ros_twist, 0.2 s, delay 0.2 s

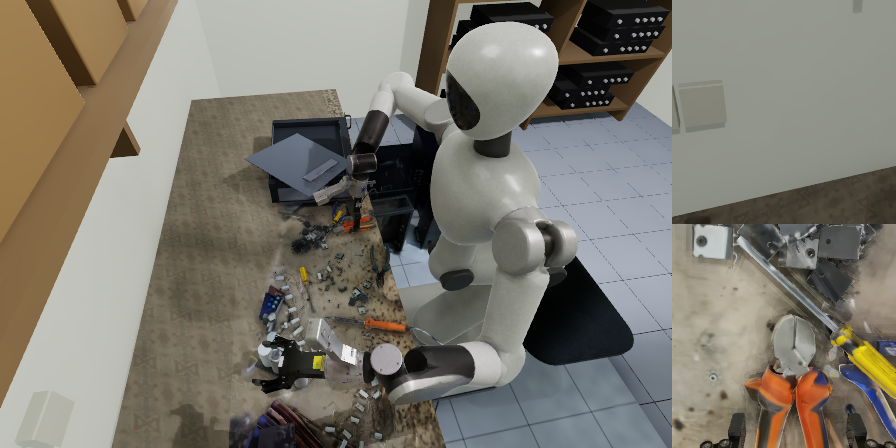R 274 -231 45, 10 2 -99, 13 -99 0, 68. L 570 319 266, 93 -28 -24, -29 -96 0, 69. Camera 468 596 990, -11 -65 -75, -99 16 0

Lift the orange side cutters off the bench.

right_twist: {linear: {x: -0.010, y: -0.002, z: -0.021}, angular: {x: -0.01, y: 0.02, z: 0.00}}
right_gripper: {position: 0.069}
left_twist: {linear: {x: 0.000, y: 0.000, z: 0.000}, angular: {x: 0.00, y: 0.00, z: 0.00}}
left_gripper: {position: 0.069}
